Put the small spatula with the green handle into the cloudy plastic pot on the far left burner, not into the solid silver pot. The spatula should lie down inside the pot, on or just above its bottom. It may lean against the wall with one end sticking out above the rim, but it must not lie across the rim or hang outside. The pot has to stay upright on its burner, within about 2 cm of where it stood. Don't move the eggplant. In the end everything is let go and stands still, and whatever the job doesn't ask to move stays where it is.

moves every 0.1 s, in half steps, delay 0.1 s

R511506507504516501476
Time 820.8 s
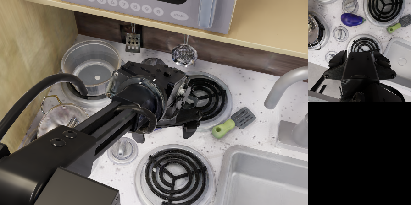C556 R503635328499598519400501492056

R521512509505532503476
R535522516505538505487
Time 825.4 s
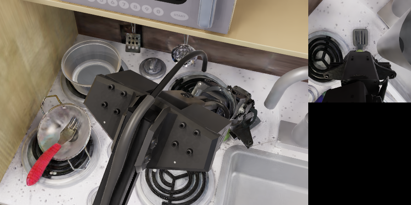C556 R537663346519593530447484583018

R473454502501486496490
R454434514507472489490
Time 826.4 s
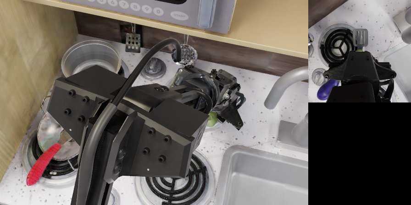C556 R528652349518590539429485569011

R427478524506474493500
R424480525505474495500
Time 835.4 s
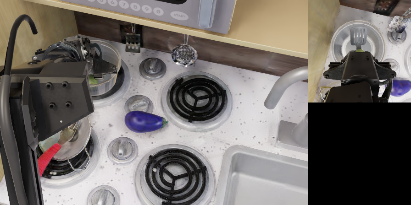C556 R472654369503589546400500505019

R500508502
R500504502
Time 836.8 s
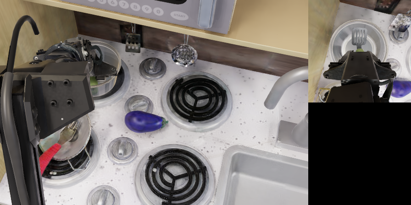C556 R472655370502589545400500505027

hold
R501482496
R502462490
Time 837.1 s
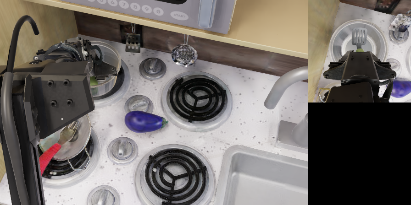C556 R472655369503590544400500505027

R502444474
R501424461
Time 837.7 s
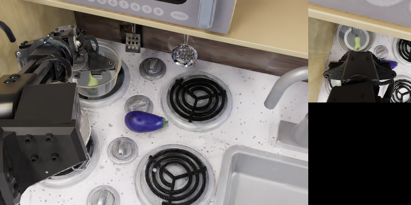C556 R474633357503588547400500506027

R499498496
R499502496
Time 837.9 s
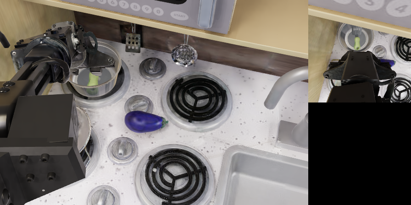C556 R474633357503588547400500506027

R499504494
R499502496
R499502496
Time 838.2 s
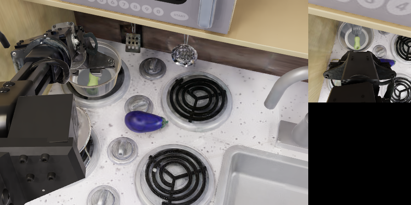C556 R474633357503588547400500506027

hold
hold
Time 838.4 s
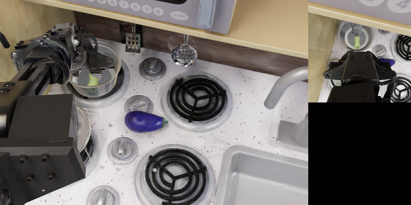C556 R474634357503588547400500506027

hold
hold
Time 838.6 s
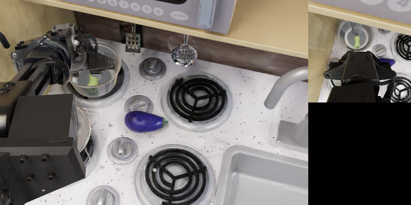C556 R474634356503588547400500506027

hold
hold
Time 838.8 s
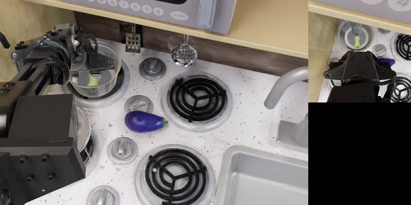C556 R474634356503588547400500506027

hold
hold
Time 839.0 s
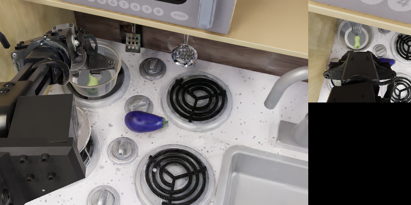C556 R474634356503588547400500506027

hold
hold
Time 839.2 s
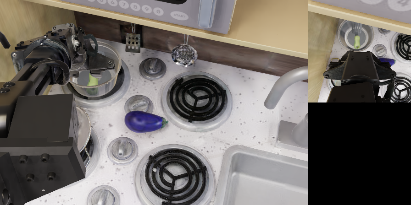C556 R474634356503588547400500506027

hold
hold
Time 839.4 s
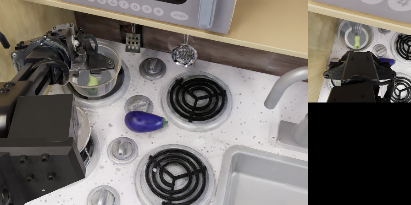C556 R474634356503588547400500506027

done
